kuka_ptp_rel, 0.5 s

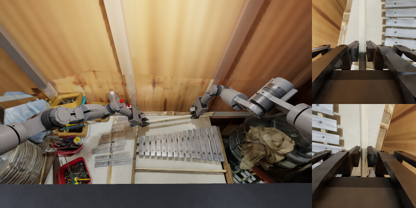R joints 155 -87 -122 13 57 47 -105, 693 -272 126, 14 12 -98, 98 16 16, 15. L joints 35 92 53 -13 -14 -26 -80, 639 63 126, 21 -45 -87, -98 -16 -15, 14. Torso joints 177. Base. Camera 107 1 1069, 59 0 -80, 0 -100 0

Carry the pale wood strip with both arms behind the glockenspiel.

R: PTP_REL {A1 -5.16, A2 6.35, A3 -0.88, A4 -18.47, A5 -4.71, A6 7.54, A7 9.69}
R: GRIP(0.0)
L: PTP_REL {A1 -3.02, A2 1.96, A3 15.66, A4 2.92, A5 -14.39, A6 -3.84, A7 -1.65}
L: GRIP(0.0)
SET_torso({t1 -31.2})
SET_base({forward 0.0, left 0.0, turn_left -0.15})
